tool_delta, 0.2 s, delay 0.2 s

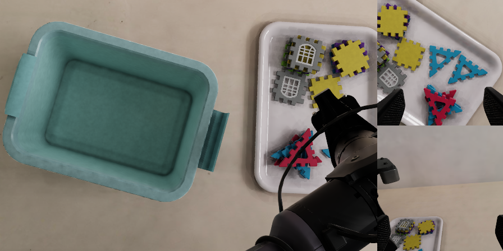R 381 504 -90, -7 12 99, 99 12 6, 100. L 251 601 9, 28 94 18, 54 0 -84, 75. Camera 729, 7 100 5, 100 -7 0

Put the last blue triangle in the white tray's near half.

R500500500500500500500 L487500482500499500501
